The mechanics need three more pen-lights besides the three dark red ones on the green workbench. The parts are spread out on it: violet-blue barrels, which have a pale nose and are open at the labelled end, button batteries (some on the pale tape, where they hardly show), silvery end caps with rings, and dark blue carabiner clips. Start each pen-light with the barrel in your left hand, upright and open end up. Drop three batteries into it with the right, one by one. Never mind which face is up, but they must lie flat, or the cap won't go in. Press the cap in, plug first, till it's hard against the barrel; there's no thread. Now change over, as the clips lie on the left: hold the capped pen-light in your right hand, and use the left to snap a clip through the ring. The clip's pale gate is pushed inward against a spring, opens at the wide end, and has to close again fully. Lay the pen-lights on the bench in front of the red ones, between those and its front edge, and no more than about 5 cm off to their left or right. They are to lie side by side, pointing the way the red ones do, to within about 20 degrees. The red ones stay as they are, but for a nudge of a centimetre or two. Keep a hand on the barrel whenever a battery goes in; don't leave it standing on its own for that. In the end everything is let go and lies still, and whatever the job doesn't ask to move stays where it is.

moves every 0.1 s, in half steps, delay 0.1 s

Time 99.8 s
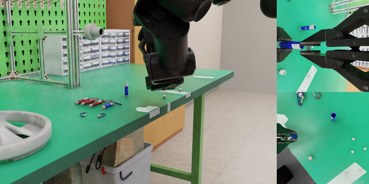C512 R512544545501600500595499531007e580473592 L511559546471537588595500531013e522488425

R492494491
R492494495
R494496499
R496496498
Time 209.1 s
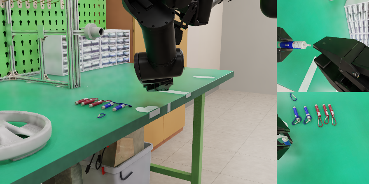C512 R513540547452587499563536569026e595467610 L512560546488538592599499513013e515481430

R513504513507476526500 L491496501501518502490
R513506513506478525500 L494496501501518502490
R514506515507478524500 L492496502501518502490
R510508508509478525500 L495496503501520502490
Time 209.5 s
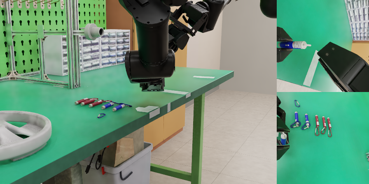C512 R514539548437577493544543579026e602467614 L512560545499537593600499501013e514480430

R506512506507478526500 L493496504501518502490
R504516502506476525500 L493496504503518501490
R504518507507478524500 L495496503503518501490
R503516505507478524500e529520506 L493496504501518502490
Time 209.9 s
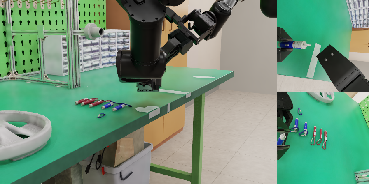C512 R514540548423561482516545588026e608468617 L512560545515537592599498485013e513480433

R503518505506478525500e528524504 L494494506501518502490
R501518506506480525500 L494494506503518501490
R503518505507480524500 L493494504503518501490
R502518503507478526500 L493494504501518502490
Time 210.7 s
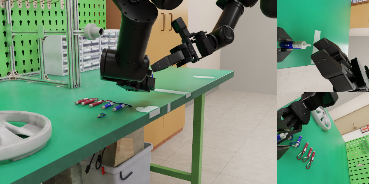C512 R514543548415530457467533588026e614476616 L513560545540536584590497458013e512482441

R502518499507478526500 L494494506502518503490
R501516497507478526500 L493494507504518502490
R499516498507476526500 L494496506503518501490
R496514498507476526500 L496498505502518499490
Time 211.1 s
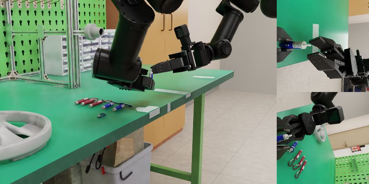C512 R515545547419515443446521582026e613482612 L513559545552535578584499445013e512483446

R496514498507478526500 L499500503500518500490
R497512495507478526500e489552455 L499502503500510500490
R497514495507478526500e488556446
R496510500502490515500
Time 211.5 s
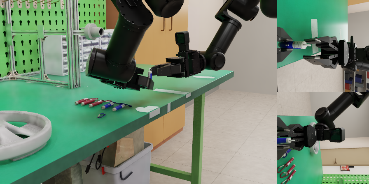C512 R515547547429503429429504571026e610490606 L512559546559535572578499437013e512485452

R496506498
R498498497
R497496499
R497498499
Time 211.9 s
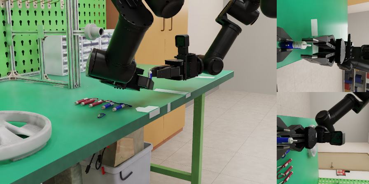C512 R514548547431501428428501569026e609494602 L512559546559535572578498437013e512485452

hold
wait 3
R492504495500500500495
R486508492500500500495
R484508486
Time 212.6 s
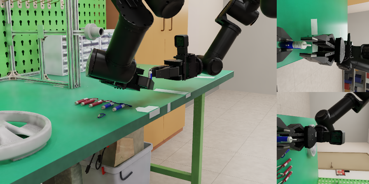C512 R513548546431500428428501569024e609494601 L512559546559535572578498437013e512485452

R486504485
R490502487
R490502492
R493502497
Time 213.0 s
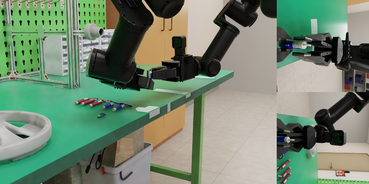C512 R511549544431500427427501569021e607495598 L512559546559535572578498437013e512485452

hold
R498502501500500500479
R498502501500500500479
R500502500500500500488
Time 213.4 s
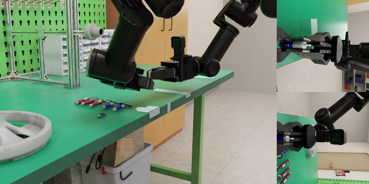C512 R510549543431500428428501569013e606496598 L512559546559535572578498437013e512485452

R500500500500500500488
R500500500500500500488
L500500500500500500515
L500500500500500500515
L500498500500500500512
hold
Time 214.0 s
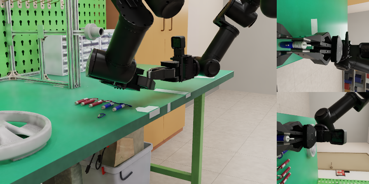C512 R510549543431500428428501569012e606496598 L512559546559535572578498437023e512485452

hold
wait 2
L479490478
L464480456
L446484446487496510500
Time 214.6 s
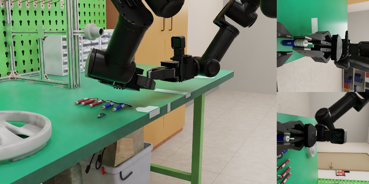C512 R510549543431500428428501569012e606496598 L511558543560535572577498437026e512484450

L447492448477494516500
L463488466484498512500
L469496469482498513500
L467506462474494518500
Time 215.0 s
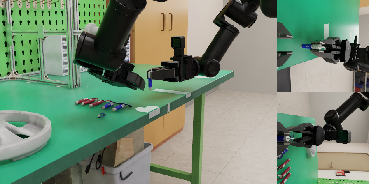C512 R510549543431500428428501569012e606496598 L502558533554549568580496440026e508475442

L457502456470494521500
L457498461470494521500
L457500461470494521500
L459500460470496521500
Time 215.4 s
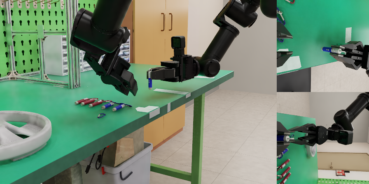C512 R510549543431500428428501569013e606496598 L494561524542570557583494445026e505465436

L459502460470494521500
L459500460470494521500
L459502457470494521500
L459502460470494521500
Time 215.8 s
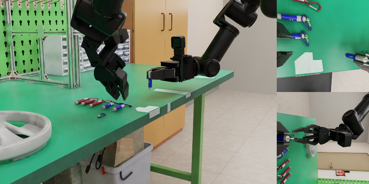C512 R510549543431500428428501569013e606496598 L486563514528587541587495451026e504458435

L459502460470494521500
L460502461470496521500
L463504462469496519500
L466504467473496517500
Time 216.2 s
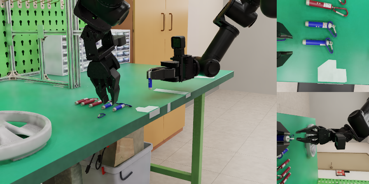C512 R510549543431500428428501569013e606496598 L478564504513597520590497456026e503453437

L477500481484498512500
L481504484487498510500
L481508481485498509500
L483508484486498508500
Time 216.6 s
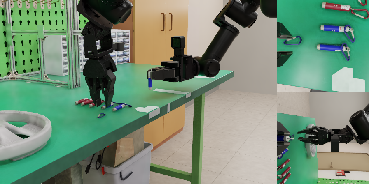C512 R510549543431500428428501569013e606496598 L473566499505600507591499459026e502452442

L484506489491500508500
L488504491493500504500
L494508494
L496512498
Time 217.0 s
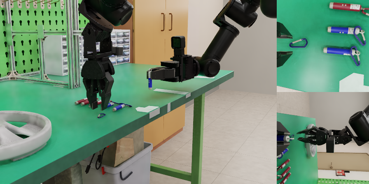C512 R510549543431500428428501569013e606496598 L470567497501600501592500460026e501452445

L501518497
L503520498
L503514498
L503508498
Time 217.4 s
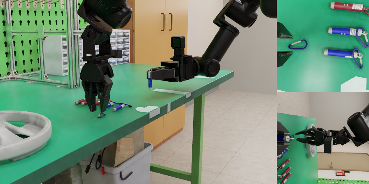C512 R510549543431500428428501569013e606496598 L470569497500600501592500460026e501453446

L503504498
L503504498
L503504498
L502504499
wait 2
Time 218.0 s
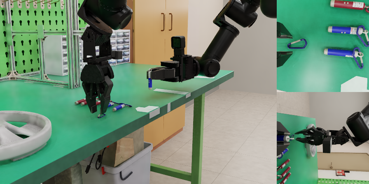C512 R510549543431500428428501569013e606496598 L470570496501600501592500460026e501454446

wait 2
L502506499
L501512497
L501516497498498501500
L499514498
L502512499
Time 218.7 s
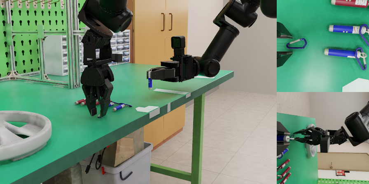C512 R510549543431500428428501569013e606496598 L470572496500600500592500460026e501455447

L500512500
L500508500
hold
hold
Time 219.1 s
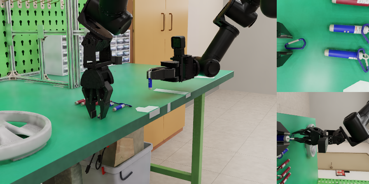C512 R510549543431500428428501569013e606496598 L470574496500600500592500460026e501456448

L503502501
L503502501
L503502501
L503502501
L503502501
L503502501500500500474
L504502500500500500474
L503504498500500500484
